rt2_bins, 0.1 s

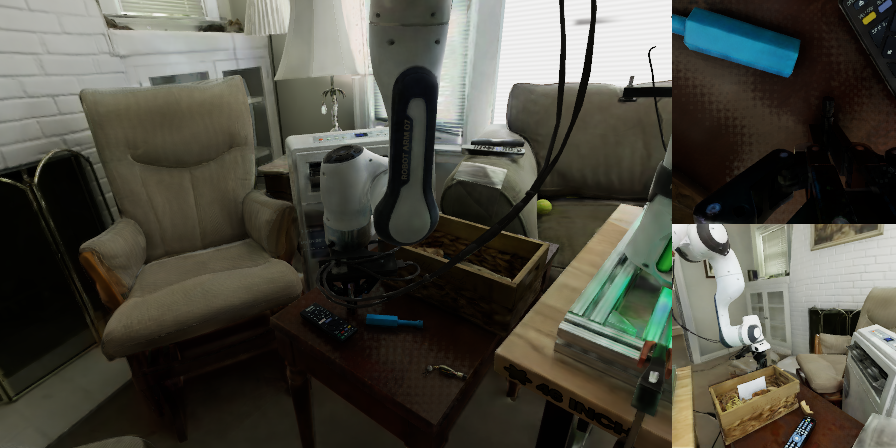R 462 233 14, 10 -8 -99, 61 80 0, 8. Camera -13 666 512, 68 -59 -43, -68 -73 -7

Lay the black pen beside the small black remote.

0 128 128 128 128 128 128 165
